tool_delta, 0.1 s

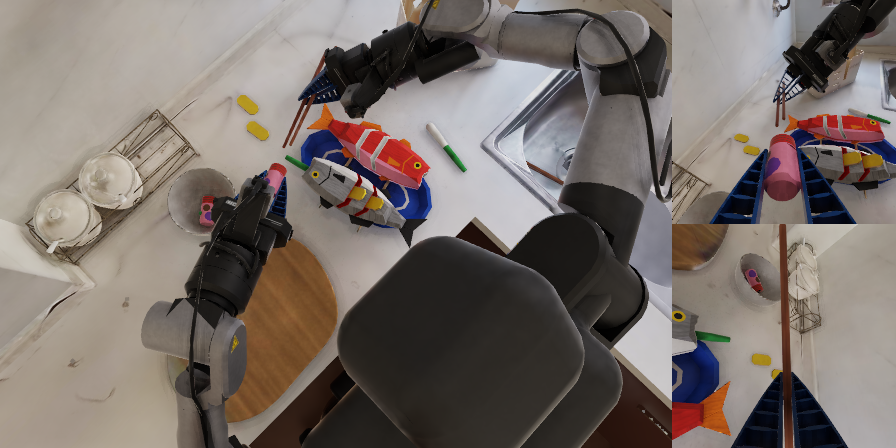R -54 904 424, -84 50 -19, -53 -71 47, 7. L -101 822 242, 28 38 88, 94 9 -34, 28. Camera 1240, 0 98 21, 100 0 0

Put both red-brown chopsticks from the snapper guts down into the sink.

R501511502495499508493 L500499500500500500489
